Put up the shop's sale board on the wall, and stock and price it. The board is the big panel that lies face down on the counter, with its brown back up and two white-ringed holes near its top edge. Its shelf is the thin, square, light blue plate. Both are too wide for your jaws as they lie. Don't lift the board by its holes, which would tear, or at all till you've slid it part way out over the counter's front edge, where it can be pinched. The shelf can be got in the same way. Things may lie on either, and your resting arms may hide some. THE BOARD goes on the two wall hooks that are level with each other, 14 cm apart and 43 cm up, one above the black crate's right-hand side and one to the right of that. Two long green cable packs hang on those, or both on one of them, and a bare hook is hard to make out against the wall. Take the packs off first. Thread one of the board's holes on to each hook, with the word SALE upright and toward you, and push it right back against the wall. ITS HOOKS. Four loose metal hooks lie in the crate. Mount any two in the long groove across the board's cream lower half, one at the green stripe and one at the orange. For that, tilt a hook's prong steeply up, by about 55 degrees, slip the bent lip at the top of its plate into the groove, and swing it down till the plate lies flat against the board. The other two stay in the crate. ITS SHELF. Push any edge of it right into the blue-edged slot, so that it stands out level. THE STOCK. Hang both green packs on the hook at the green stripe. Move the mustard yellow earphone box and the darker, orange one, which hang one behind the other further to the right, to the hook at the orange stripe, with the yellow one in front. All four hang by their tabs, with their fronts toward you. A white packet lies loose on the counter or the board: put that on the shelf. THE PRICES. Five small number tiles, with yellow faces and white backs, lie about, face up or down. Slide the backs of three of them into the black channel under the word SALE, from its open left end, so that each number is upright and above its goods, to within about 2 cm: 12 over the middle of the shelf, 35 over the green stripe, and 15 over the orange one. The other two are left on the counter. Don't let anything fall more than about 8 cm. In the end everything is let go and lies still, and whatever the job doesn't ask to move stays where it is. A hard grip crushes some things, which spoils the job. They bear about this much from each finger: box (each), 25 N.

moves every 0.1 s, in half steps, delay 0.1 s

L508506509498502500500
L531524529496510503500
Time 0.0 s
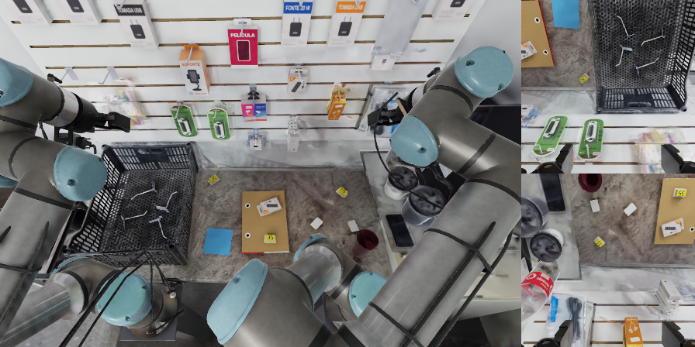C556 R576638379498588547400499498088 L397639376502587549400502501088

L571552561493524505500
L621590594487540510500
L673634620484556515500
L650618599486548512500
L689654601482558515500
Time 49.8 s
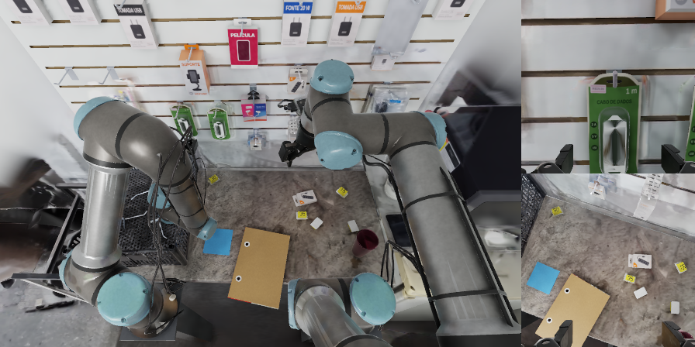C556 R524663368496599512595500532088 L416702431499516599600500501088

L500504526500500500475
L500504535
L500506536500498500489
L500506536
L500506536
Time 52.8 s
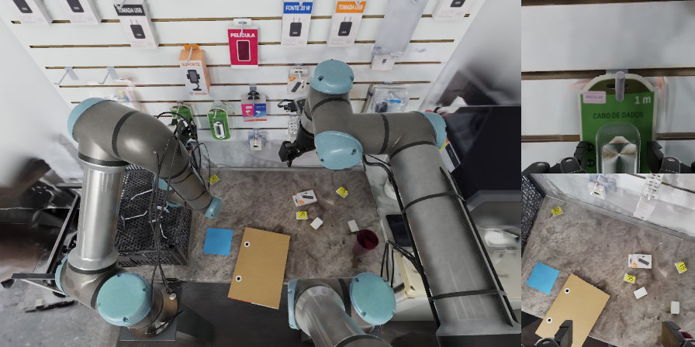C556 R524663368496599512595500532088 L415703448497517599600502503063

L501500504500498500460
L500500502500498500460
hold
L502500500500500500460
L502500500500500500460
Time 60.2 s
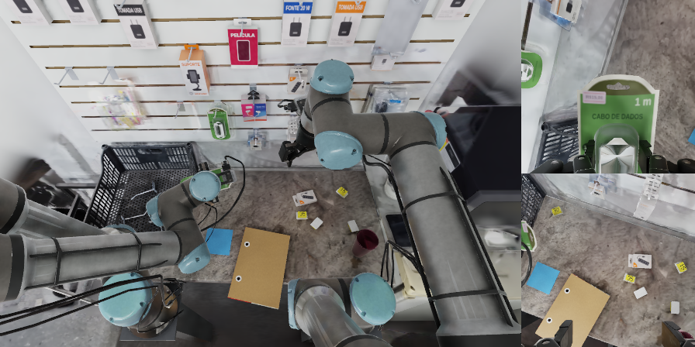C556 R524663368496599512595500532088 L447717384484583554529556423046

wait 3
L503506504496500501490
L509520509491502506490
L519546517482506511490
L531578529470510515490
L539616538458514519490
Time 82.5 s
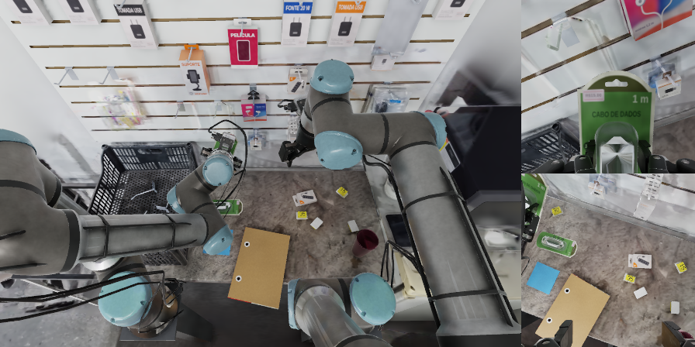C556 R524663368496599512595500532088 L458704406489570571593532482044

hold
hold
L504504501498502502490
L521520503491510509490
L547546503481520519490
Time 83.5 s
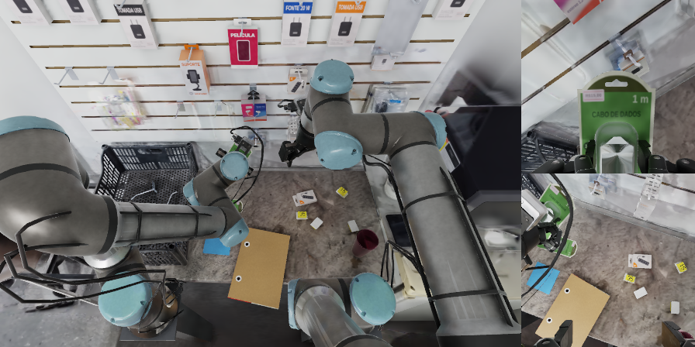C556 R524663368496599512595500532088 L472719406489581558578543454044

L646726462423590551490
L610678466439570538490
L602684457439572534490
L593688450438570530490
L590698441435574527490
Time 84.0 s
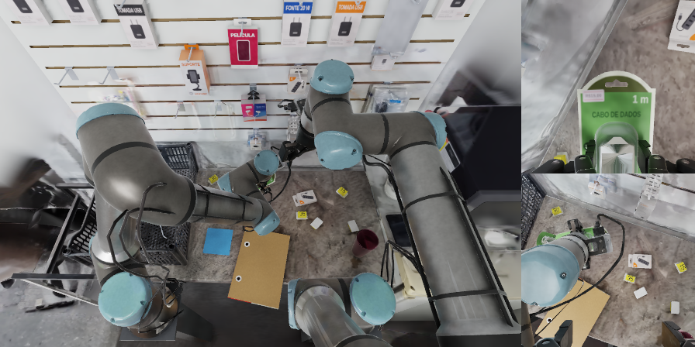C556 R524663368496599512595500532088 L490746402488593534545536418044

L583700436435572525490
L571686436438566520490
L555658440448556515490
L539618453461542508490
L525576468474526504490
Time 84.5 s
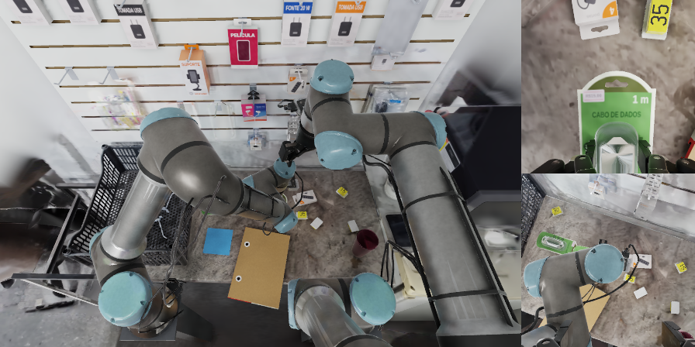C556 R524663368496599512595500532088 L502776392483598506507508401044

L515544481484516503490
L509522491492508501490
L505510495
L502504498
hold
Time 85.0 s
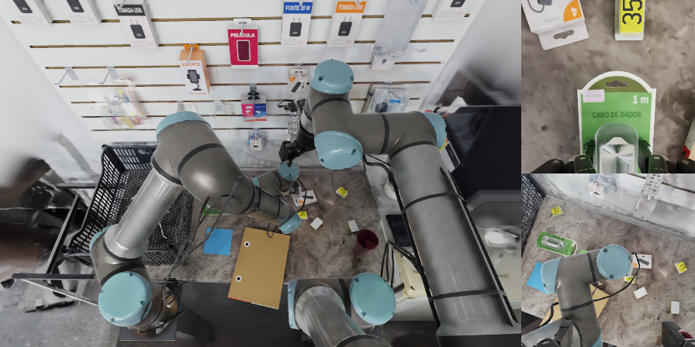C556 R524663368496599512595500532088 L504782390482598501501501400044

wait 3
L502518500
L502554500
L500572500
L500562500
L500546500
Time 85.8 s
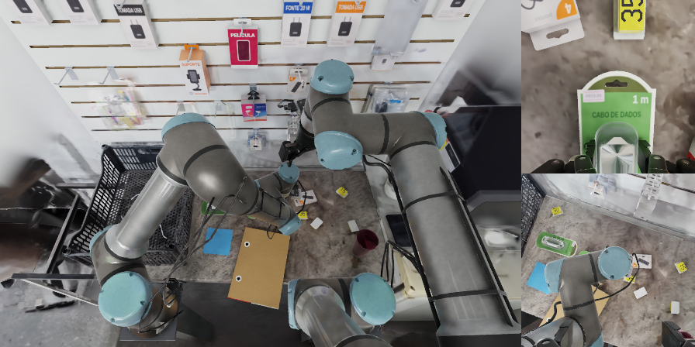C556 R524663368496599512595500532088 L504788390482598501500501400044

L500526500
L500512502
L500506502
hold
hold
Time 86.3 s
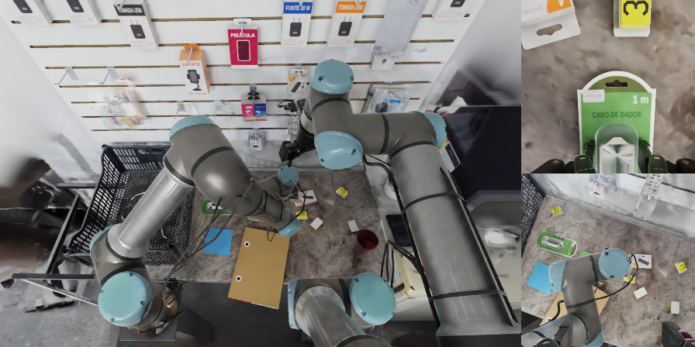C556 R524663368496599512595500532088 L504791390482598501500501400044

hold
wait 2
L500498500500500500518
L498498500500500500518
L498498500500500500518
L500498500500500500518
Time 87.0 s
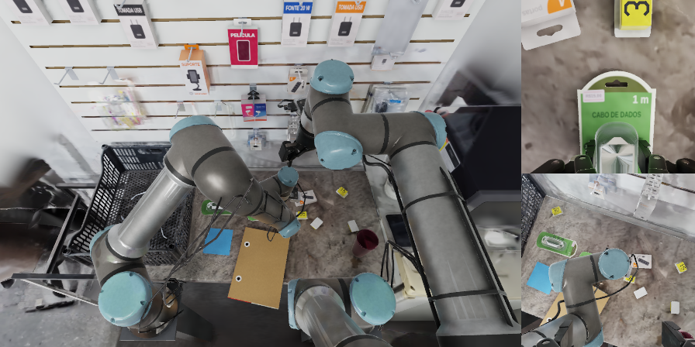C556 R524663368496599512595500532088 L504791390482598501500501400045

L500498500500500500516
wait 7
L500490500
L500478500
L500466500
L500458500
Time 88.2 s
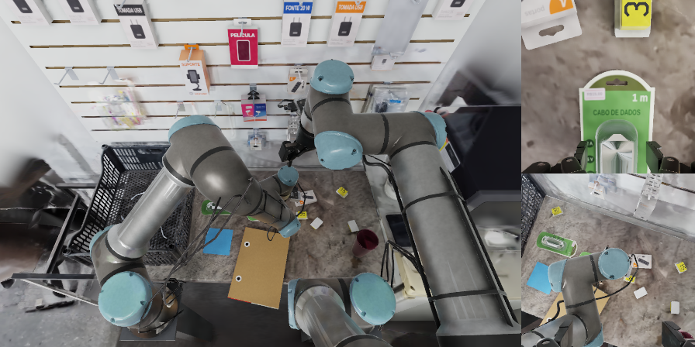C556 R524663368496599512595500532088 L504789390482598501500501400062

L500464500
L500462500
L500462500
L500470500
L500478500
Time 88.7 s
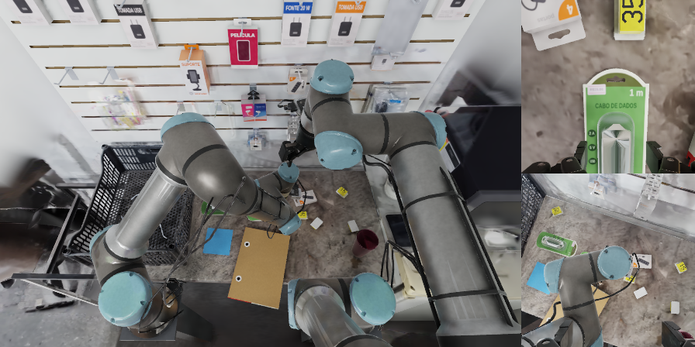C556 R524663368496599512595500532088 L504783390482598501500501400062

L500488500
L500494498
hold
hold
hold
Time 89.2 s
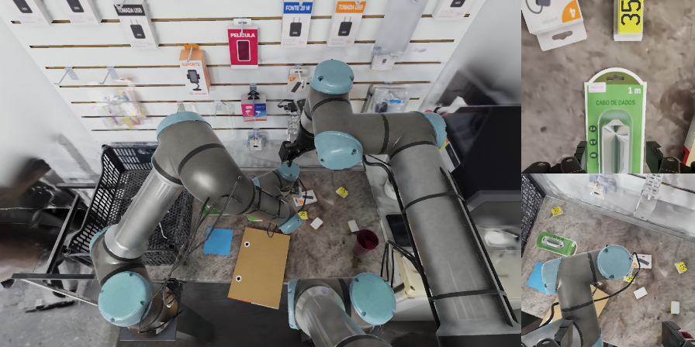C556 R524663368496599512595500532088 L504781390482598501500501400062

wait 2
L481492505496496501500
L424462516488486498500
L344420525477470496500
L259374523464452492500
L288388516468458493500
L246364493464448488500
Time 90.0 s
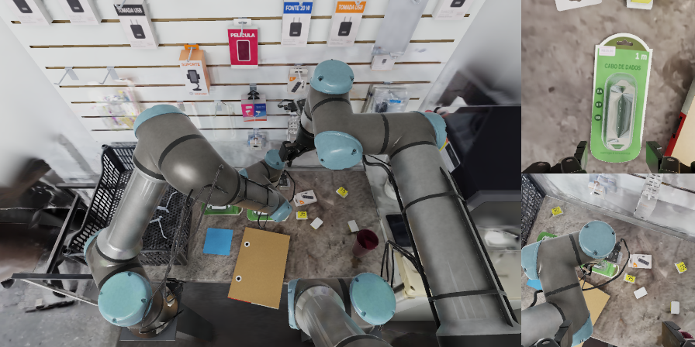C556 R524663368496599512595500532088 L484772393485598489513491401062

L311398486472460490500
L279380461469452485500
L269372438466446479500
L314396443473456482500
L325400431475456482500
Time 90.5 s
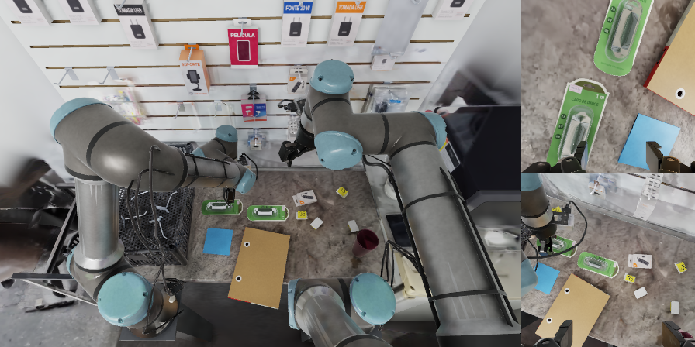C556 R524663368496599512595500532088 L451754389497595470536473410062

L366422439481464485500
L407444454486474488500
L442464469493484493500
L469480483495492497500
L485490492
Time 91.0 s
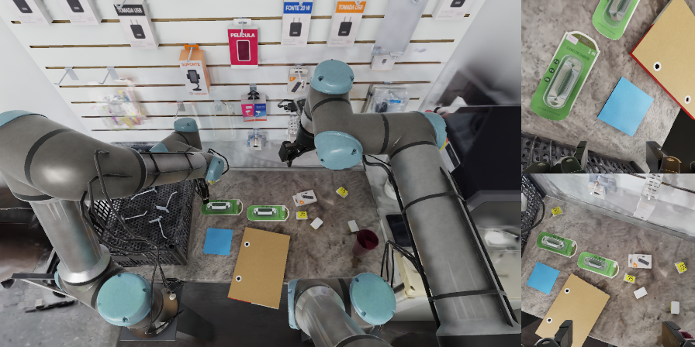C556 R524663368496599512595500532088 L436745382507593463546464419062

L491496495
L496498499
hold
hold
hold
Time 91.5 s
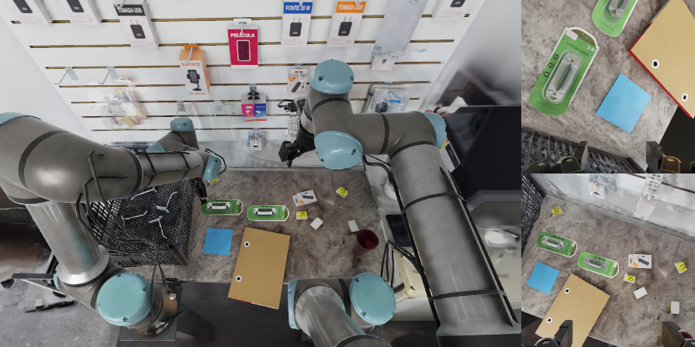C556 R523664368496599512595500532088 L435744381508592463547463419062

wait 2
R496504501498498500500
R486514498498490498500
R470530493495480495500
R451550486492464489500
R431572477489448484500
R411592464486432478500
R392612449483418472500
R377632431481404469500
